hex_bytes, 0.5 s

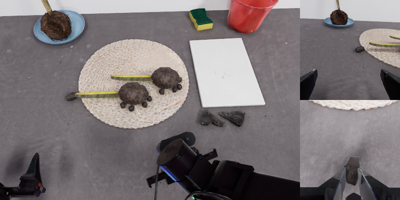R 59 562 176, -21 82 53, 93 0 37, 17. L -303 489 152, 2 24 97, 100 -6 -1, 92. Camera 602, 0 84 54, 100 0 0

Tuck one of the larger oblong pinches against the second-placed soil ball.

AA49348E57DD7E8852E1780080080080080080000D
